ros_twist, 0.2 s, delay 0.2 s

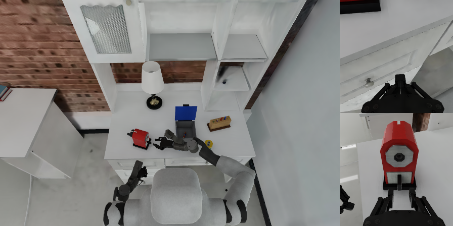R 450 97 67, 30 89 -34, 95 -32 0, 29. L 323 174 -58, 74 -35 -57, -43 -90 0, 0. Camera -96 25 1195, 57 -2 -82, -2 -100 1

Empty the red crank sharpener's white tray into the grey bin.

right_twist: {linear: {x: 0.020, y: 0.059, z: -0.033}, angular: {x: 0.00, y: 0.00, z: 0.00}}
right_gripper: {position: 0.030}
left_twist: {linear: {x: 0.000, y: 0.000, z: 0.000}, angular: {x: 0.00, y: 0.00, z: 0.00}}
left_gripper: {position: 0.000}
